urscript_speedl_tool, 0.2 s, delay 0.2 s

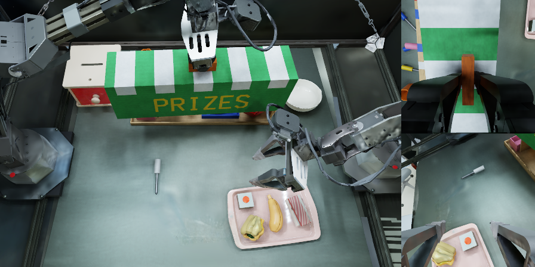R 129 624 220, -76 65 -4, 21 31 93, 63. L 7 497 414, 14 99 -1, 8 -2 -100, 14. Camera 770, 0 90 44, 100 -1 0

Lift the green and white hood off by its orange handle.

speedl(in_tool([-0.001, -0.003, -0.002, 0.01, -0.01, -0.01]), a=5) # right
rq_move(0) # right
speedl(in_tool([-0.161, 0.138, 0.057, 0.06, -0.22, -0.41]), a=5) # left
rq_move(255) # left
